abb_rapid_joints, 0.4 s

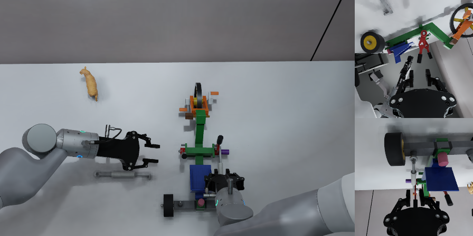R joints 110 11 -129 -115 -27 28 62, 423 -24 106, 65 0 -76, -1 100 -2, 20. L joints -89 55 115 -76 121 28 53, 462 143 145, 6 -89 -46, 95 -9 29, 27. Camera 110 81 1052, 44 0 -90, 1 -100 0
T_ROB_R: MoveAbsJ [109.8,11.1,-128.5,-114.9,-26.6,27.6,61.7], vmax, fine, tool0;
T_ROB_R: g_MoveTo 20.0;
T_ROB_L: MoveAbsJ [-88.6,54.9,114.6,-75.8,121.2,28.4,53.2], vmax, fine, tool0;
T_ROB_L: g_MoveTo 26.6;

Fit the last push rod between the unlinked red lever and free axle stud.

T_ROB_R: MoveAbsJ [109.8,11.2,-128.6,-114.9,-26.7,27.6,61.6], vmax, fine, tool0;
T_ROB_R: g_MoveTo 20.1;
T_ROB_L: MoveAbsJ [-95.3,55.7,118.5,-80.7,128.4,12.1,52.3], vmax, fine, tool0;
T_ROB_L: g_MoveTo 27.0;
